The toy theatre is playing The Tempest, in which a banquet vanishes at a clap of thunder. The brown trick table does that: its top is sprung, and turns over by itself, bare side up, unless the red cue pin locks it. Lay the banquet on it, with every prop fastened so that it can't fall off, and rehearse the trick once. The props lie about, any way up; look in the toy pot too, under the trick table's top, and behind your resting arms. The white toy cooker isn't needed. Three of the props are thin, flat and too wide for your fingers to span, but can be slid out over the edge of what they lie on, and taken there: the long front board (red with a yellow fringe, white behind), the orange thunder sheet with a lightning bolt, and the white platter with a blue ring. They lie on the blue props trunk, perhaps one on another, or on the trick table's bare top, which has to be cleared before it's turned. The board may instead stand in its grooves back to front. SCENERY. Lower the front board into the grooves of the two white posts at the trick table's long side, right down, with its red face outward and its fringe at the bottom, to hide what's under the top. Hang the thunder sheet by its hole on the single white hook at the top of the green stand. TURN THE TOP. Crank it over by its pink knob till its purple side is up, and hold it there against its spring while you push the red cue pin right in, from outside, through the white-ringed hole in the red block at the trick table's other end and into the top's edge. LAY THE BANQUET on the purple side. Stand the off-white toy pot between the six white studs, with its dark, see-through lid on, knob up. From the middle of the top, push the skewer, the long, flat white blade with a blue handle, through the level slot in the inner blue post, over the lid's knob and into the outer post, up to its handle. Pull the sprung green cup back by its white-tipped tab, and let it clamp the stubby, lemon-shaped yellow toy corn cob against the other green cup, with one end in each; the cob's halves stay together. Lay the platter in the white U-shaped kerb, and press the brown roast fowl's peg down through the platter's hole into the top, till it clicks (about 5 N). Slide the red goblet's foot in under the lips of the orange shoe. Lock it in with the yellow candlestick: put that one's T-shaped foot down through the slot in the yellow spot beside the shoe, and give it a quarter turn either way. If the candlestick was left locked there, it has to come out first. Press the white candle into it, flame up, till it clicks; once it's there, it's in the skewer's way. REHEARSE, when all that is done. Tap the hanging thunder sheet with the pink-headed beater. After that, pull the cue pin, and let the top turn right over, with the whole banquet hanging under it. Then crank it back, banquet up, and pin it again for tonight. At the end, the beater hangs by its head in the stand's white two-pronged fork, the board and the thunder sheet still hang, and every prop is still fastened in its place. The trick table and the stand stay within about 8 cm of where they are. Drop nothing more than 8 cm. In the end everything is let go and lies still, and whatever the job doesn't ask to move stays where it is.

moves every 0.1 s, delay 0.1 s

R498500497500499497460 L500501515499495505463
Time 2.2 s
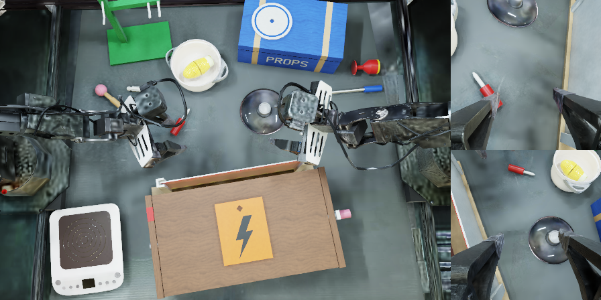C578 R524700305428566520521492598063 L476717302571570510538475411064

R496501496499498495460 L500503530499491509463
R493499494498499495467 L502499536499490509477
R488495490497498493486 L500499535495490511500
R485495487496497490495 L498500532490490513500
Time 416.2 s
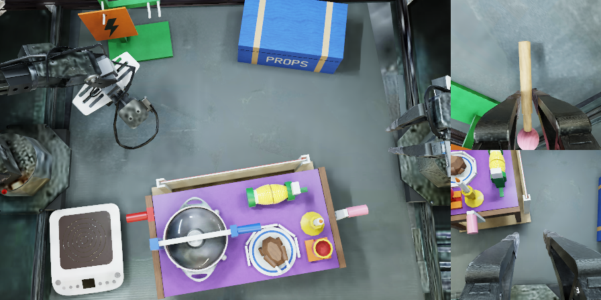C578 R570670288430572497495499600028 L439723331495599516427507432012

L508493514519507513490
L508493514519507513490
L509493514520508513490
L509493514520508513490
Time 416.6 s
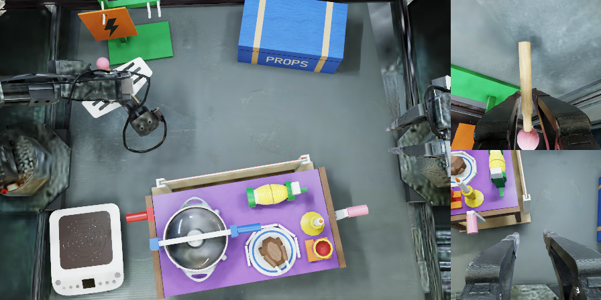C578 R570670288430572497495499600028 L441721335481591537421509439012

L509493514519507513490
L509492514519507513490
L509491514519507512490
L508492513520507513490
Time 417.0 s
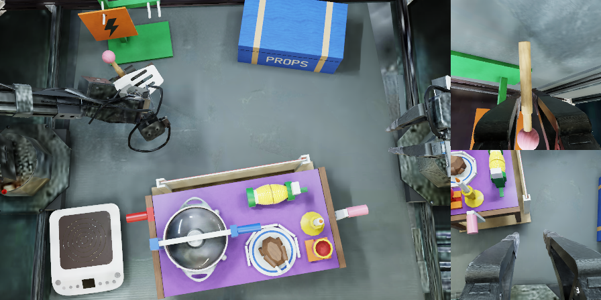C578 R570670288430572497495499600028 L442719339470576558416507447012

L509491513520507513490
L509492513518507512490
L508492511516506510490
L507493510514505508490
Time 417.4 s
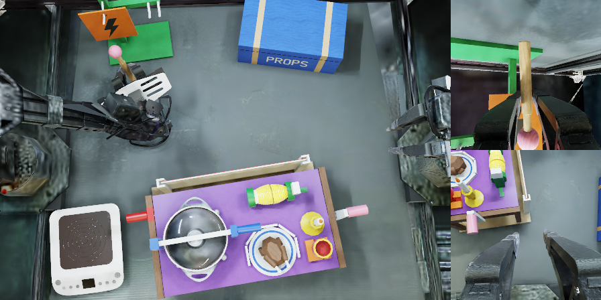C578 R570670288430572497495499600028 L444717343464556574411504454012

L507493508513505508490
L507493508513505508490
L507493508513505508490
L506494506509503505490
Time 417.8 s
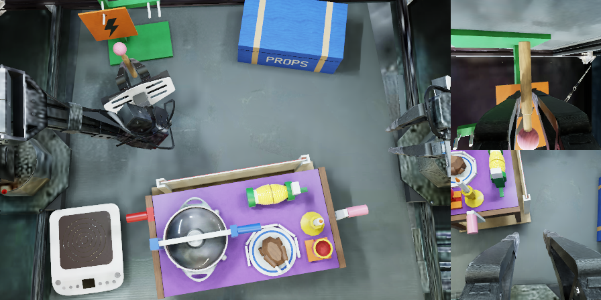C578 R570670288430572497495499600028 L446715346463539584408500460012

L504495504505502502490
L503497502503501500490
L503498501
L503498501
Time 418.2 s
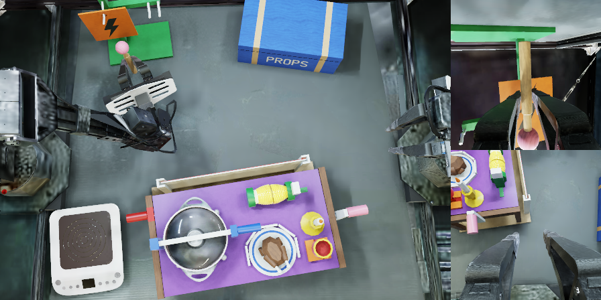C578 R570670288430572497495499600028 L446715347463535586408500460012

L503497501
L502498501
hold
hold
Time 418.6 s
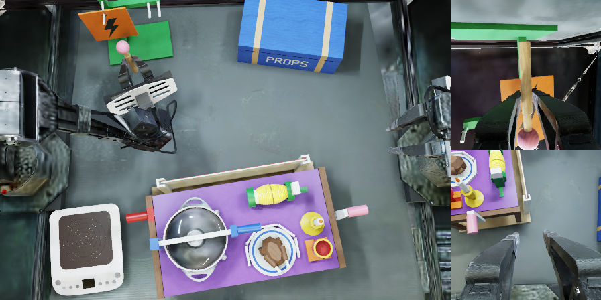C578 R570670288430572497495499600028 L446714347463534586408500461012

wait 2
L496502512501500501490
L492503524502500501490
L487504534503499502490
L481506538503497503490
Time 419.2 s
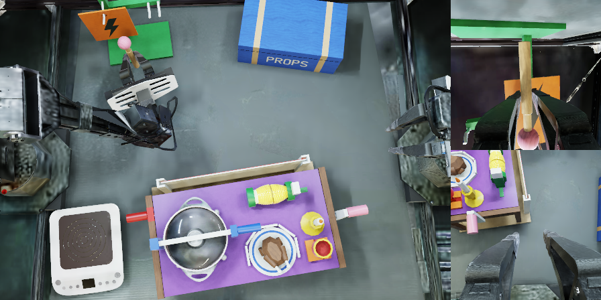C578 R570670288430572497495499600028 L447715352465532588407501462012

L486504525502498503490
L491503512
L503497492
L512492478
